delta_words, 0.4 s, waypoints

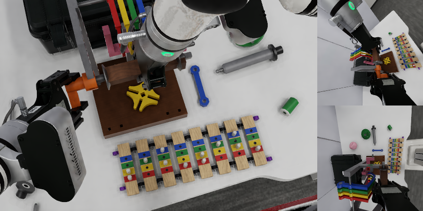R -26 587 270, -22 96 16, 27 22 -94, 25. L -126 595 232, 30 65 70, 19 68 -71, 43. Camera 822, 0 94 34, 100 0 0

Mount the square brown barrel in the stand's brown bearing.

R right 0 tipaway 0 close 12 L left 1 down 2 away 2 tipaway 14 tipleft 4 close 14
